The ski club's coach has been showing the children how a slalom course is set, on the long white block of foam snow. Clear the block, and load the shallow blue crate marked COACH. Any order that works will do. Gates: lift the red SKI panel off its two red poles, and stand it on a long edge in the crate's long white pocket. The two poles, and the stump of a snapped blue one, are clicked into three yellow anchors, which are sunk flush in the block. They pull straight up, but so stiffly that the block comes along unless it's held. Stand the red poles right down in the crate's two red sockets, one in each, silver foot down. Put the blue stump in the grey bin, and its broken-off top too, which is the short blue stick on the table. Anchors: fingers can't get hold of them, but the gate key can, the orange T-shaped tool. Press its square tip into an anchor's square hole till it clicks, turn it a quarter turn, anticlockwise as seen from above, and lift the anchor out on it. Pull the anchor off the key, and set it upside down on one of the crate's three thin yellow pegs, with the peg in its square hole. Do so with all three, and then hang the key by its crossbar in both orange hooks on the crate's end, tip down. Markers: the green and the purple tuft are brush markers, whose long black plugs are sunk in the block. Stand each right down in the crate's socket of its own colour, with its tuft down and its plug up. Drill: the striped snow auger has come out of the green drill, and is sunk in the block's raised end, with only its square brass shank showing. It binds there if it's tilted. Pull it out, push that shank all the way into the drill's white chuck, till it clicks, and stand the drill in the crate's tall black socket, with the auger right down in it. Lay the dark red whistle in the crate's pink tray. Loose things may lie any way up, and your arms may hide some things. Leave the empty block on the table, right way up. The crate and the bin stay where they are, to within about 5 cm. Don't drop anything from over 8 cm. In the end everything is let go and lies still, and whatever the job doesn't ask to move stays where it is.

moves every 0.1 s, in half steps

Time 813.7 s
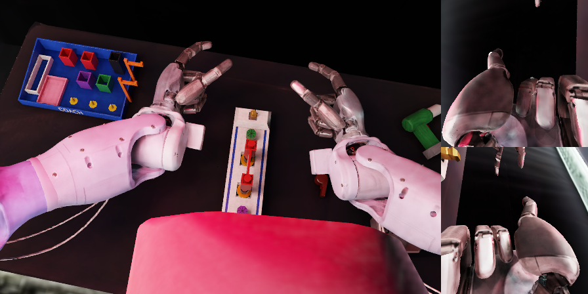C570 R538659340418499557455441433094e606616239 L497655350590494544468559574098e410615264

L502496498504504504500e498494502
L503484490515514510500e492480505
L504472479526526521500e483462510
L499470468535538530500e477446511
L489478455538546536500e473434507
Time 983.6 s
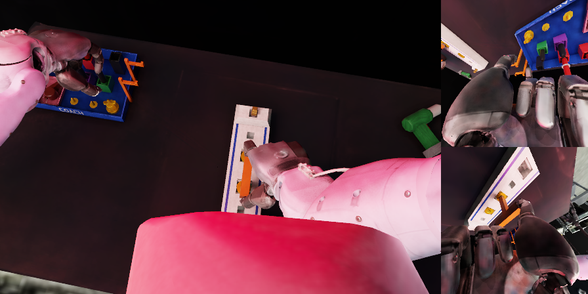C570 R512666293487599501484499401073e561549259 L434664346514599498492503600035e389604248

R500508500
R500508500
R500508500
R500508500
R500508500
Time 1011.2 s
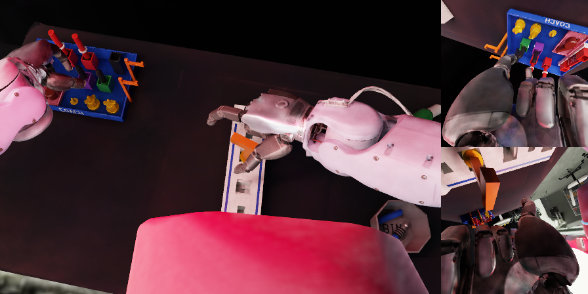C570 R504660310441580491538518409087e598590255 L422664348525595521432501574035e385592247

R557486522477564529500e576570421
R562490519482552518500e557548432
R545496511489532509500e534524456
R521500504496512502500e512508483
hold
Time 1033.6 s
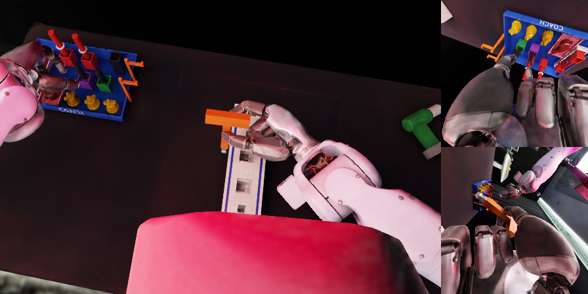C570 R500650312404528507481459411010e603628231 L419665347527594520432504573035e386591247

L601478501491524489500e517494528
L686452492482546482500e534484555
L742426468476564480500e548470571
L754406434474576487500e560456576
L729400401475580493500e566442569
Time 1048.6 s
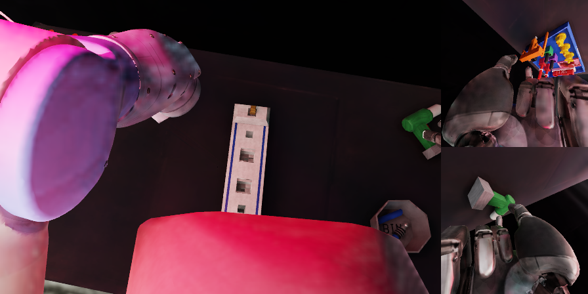C570 R614683325481591538411500454029e620596226 L457654348505594534402499518032e464550272

hold
hold
hold
R500512502500500500508
R500524502500500500508
R500528500500498500505
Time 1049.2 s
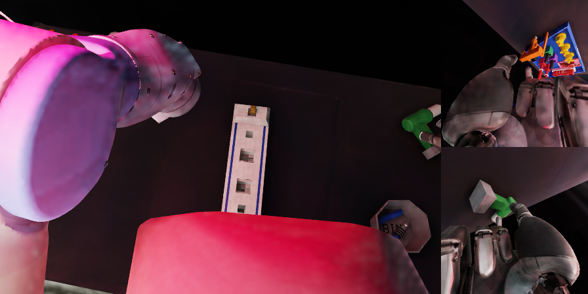C570 R614686326481591538411500454035e619597227 L457654348505594534402499518032e464550272

R502528500
R502528500
R500528502
R500524502
R498516500500500500495
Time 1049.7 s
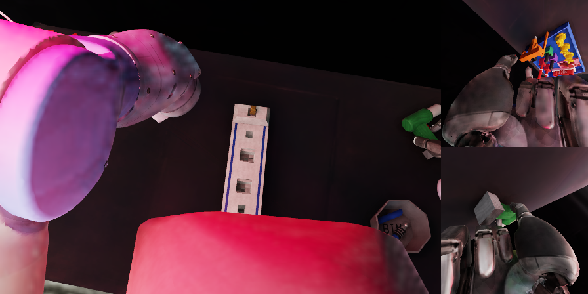C570 R615693326481591537411500454036e617601230 L457654348505594534402499518032e464550272

R500512500500500500495e493496513
R500506500500500500465e495494513
R498498502500500500467
R500500502500500500481
R500500500500500500481
R500500500500500500481
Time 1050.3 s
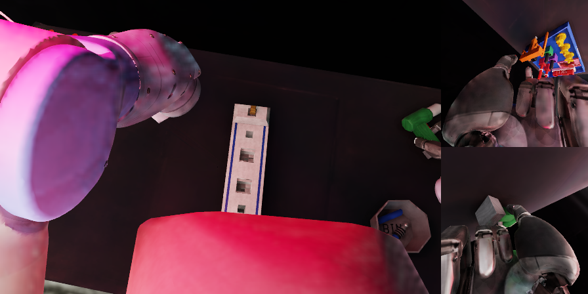C570 R614694326481591537411500454022e617600231 L457654348505594534402499518032e464550272

R500488500
R500476500
R500456500
R502440500
R502462502
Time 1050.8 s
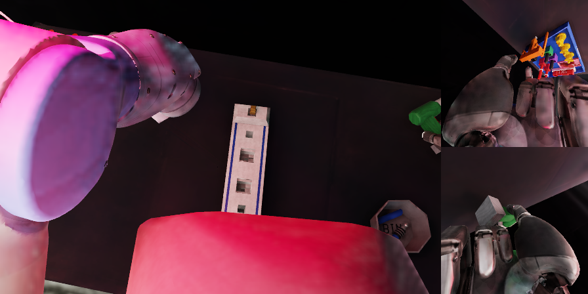C570 R614684326481591537411500454022e619595228 L457654348505594534402499518032e464550272

R502490500
hold
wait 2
R480496500499498508490e502500498
R427484498495494527490e505498489
R362458493493486547490e508498481
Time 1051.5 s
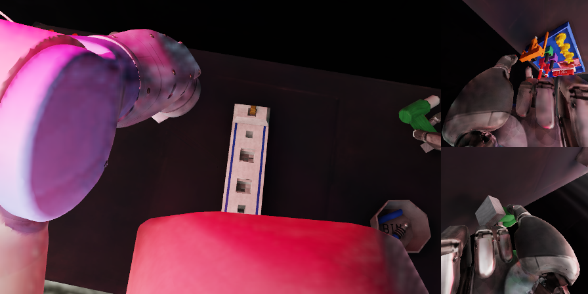C570 R603681325467588534414486451022e620595226 L457654348505594534402499518032e464550272

R315422484492476561490e511496473
R294384470495466567490e513494468
R298356453497460567490e513494468
R325350440500458556490e511494471
R369370440502464542490e507494475
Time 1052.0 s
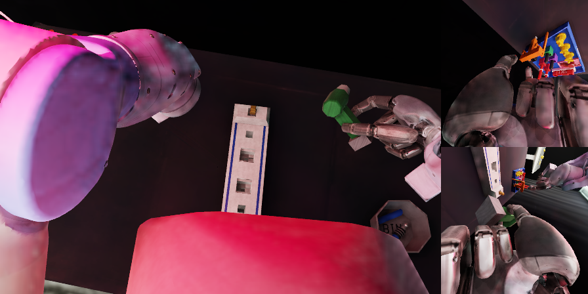C570 R553648314417555510455445430022e623593219 L457654348505594534402499518032e464550272

R425418458501478526490e504496483
R474470483501492510490e501500494
R496496498
R500500502
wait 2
L502500502500502500500e496500500
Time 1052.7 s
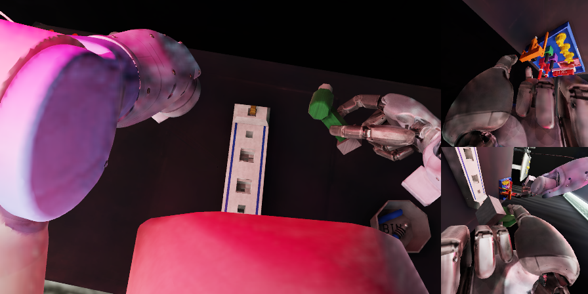C570 R546641310413548505464442427022e623593217 L457654349505594534402499519032e464550272

L511502507502508500500e494502503
L519502512504514500500e492504503
L530500519506522499500e490504505
L541498524506528499500e487506507
L551498527508536499500e483508508
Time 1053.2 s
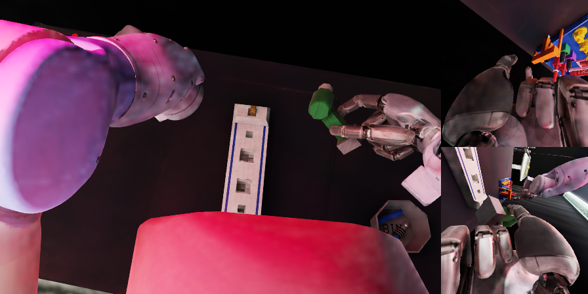C570 R546641310413548505464442427022e623593217 L465654353512592536407498537032e461552273

L561498526510542499500e481510510
L573494524512544499500e479512510
L583490523514548499500e477514511
L590486518518552496500e475514511
L596480510519556494500e473514511
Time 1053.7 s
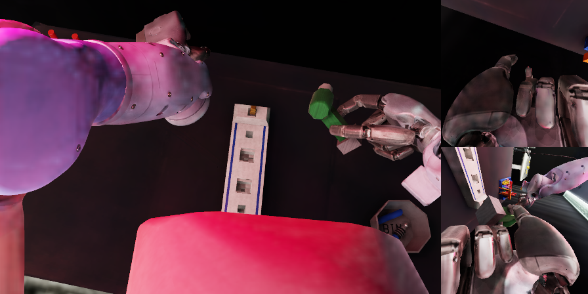C570 R546641310413548505464442427022e623593217 L487652359532587539433491574032e456555276

L601474501520558496500e471516511
L602470493522560496500e469516509
L601466483523560493500e469518509
L596462474525560493500e469518509
L588458462527562493500e469518507
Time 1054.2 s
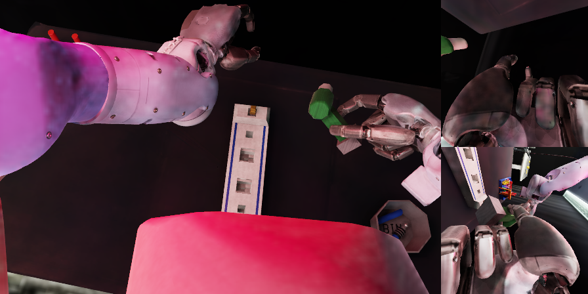C570 R546641310413548505464442427022e623593217 L514643354556577531483473595032e448560279

L579456453527560493500e469518507
L571458448530558495500e468520505
L558460441530556497500e468520505
L546464439530554497500e468518503
L534468438530552497500e470518503
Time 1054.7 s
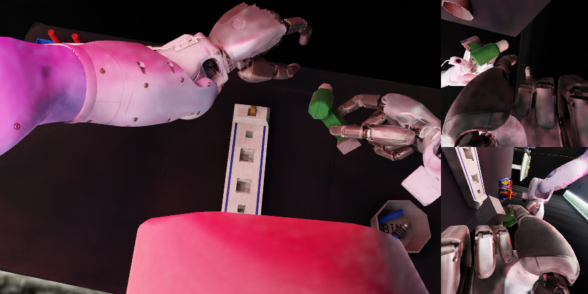C570 R546641310413548505464442427022e623593217 L531632338572568516531448580032e440564280

L524476439530548499500e472518501
L512482442530544501500e474516501
L504488445528540503500e474514499
L499492452526538503500e476514499
L494496458525532503500e480514498
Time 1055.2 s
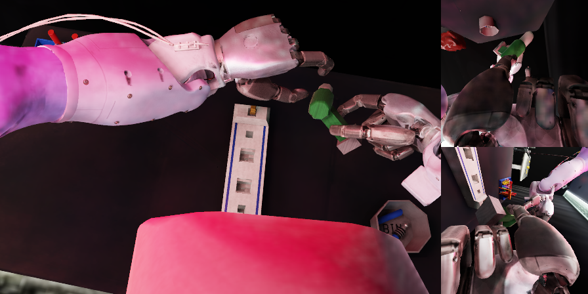C570 R546641310413548505464442427022e623593217 L534629323574567504558432545032e433568280

L488500467521528504500e482510498
L489502473517524504500e486510500
L490504479514518502500e488508499
L490504485510512503500e490506499
L495502492506506501500e494502499
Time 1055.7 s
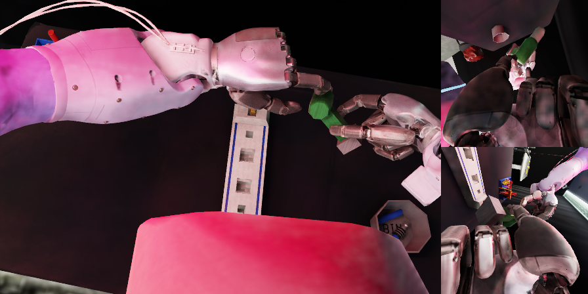C570 R546641310413548505464442427022e623593217 L531629317573568500566429525032e430570280

Le498500500
hold
hold
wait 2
L504504502500500500518
L510508501502500500518
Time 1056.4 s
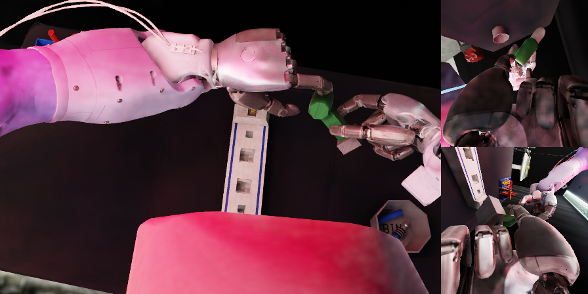C570 R546641310413548505464442427022e623593217 L532630317573568501566429524044e430571280

L510508499502500500509
L508508501e486530501
L508508501e480540502
L506510503
L508508501
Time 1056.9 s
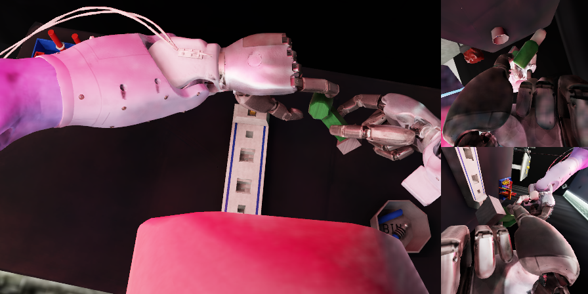C570 R546641310413548505464442427022e623593217 L534632317573568501566429524048e429577280

L508506501
L506506501e488530499
L506504499e484536498
L502506504
L504506502
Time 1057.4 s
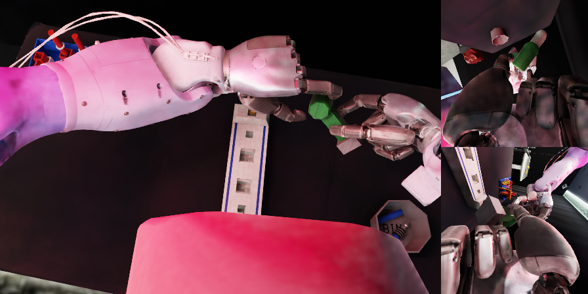C570 R546641310413548505464442427022e623593217 L536634317573568501566429524048e428582281

L506506499
L506504501e496522498
L506504501e492526499
L504506502
L504504502
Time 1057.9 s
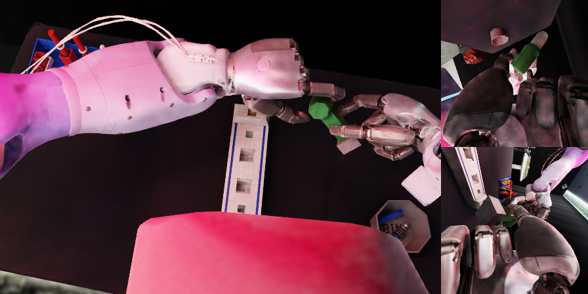C570 R546641310413548505464442427022e623593217 L537635317573568501566429524048e428585281

L504504502498500500494
L506506499498500500494
L504506500e496518498
L502502502500500500460e494516497
L498502502500498500460
